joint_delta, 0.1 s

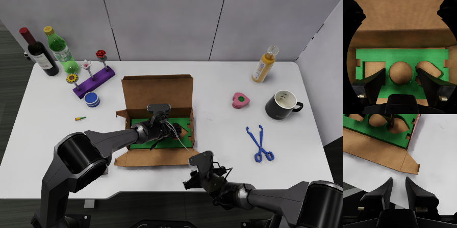R joints 61 93 -24 -81 18 114, 188 -105 30, 45 20 -87, 38 -92 -2, 31. L joints -47 122 -77 24 38 -67, 340 29 16, 32 1 -95, 4 -100 0, 82. Camera -7 -13 853, 45 1 -89, 2 -100 0

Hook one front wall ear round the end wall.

R488501490521495459501 L502518519496507499494
